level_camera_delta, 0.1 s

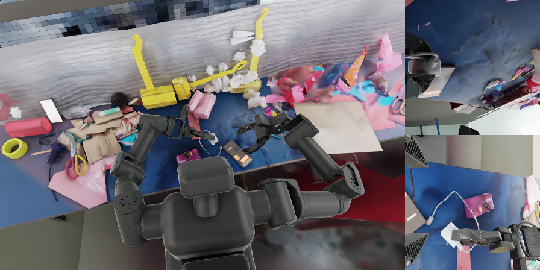R 152 1066 524, -75 65 -12, -15 1 99, 93. L 24 1147 593, 89 46 -2, 40 -80 -45, 22. Camera 1206, -2 88 47, 100 2 0

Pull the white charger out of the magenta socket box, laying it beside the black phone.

R500500500500500500502 L502511500498500499478
